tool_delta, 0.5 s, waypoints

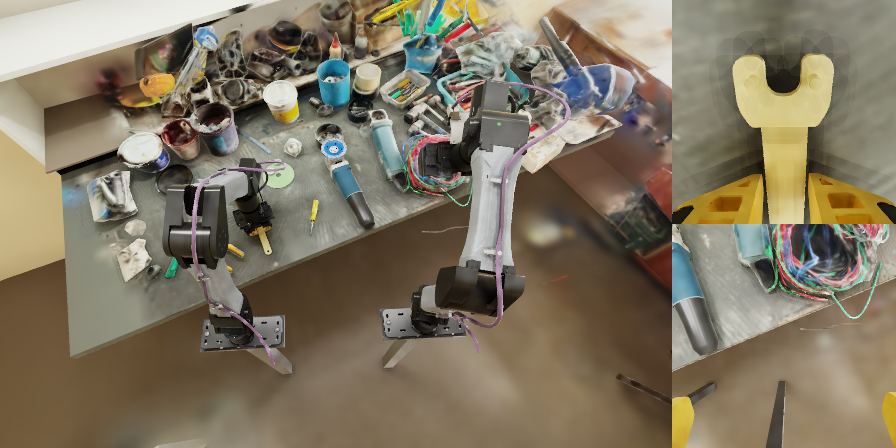R 238 617 480, -4 90 44, 100 2 4, 93. L -241 908 482, 1 100 -1, 92 -1 39, 19. Camera 925, -2 88 48, 100 2 0

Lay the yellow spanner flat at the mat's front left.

R500500500 L501500497501502500481
